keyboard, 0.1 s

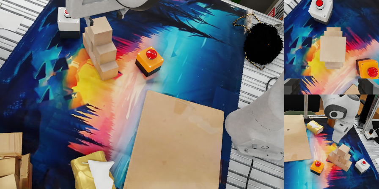R -15 490 491, -2 100 -2, 88 3 47, 76. Camera 737, 15 87 47, 98 -17 0

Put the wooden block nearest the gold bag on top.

> w1 z2
